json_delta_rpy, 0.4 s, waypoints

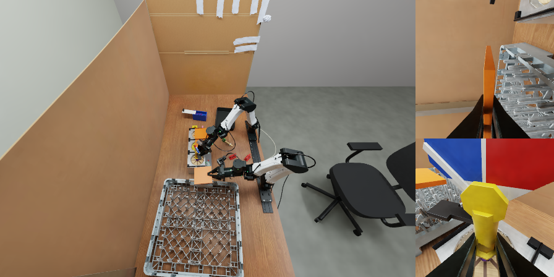R 448 70 152, 65 70 -30, 73 -68 -1, 23. L 367 231 198, 99 4 -14, -14 -1 -99, 8. Camera 379 622 1060, 0 -61 -79, -100 0 0

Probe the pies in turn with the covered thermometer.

{"right": {"position": {"x": -2.4, "y": -4.9, "z": 73.4}, "rotation": {"roll": 3.1, "pitch": -4.3, "yaw": -1.2}, "grip": 0.00}, "left": {"position": {"x": 0.0, "y": 0.0, "z": -0.1}, "grip": 0.00}}
